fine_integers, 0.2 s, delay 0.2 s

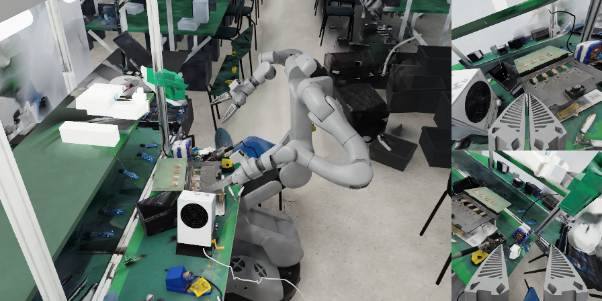R 362 -256 259, 75 3 -66, 35 -87 35, 119. L 421 218 149, 79 -17 -59, -39 -88 -27, 6. Camera 502 1573 1275, -8 -82 -56, -100 10 0
36238,-25592,25853,26129,7163,11915,11867,42112,21787,14855,-26438,7475,-14022,576

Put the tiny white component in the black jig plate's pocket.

36238,-25592,25853,26129,7163,11915,11868,43930,16810,15371,-28607,10550,-12769,0
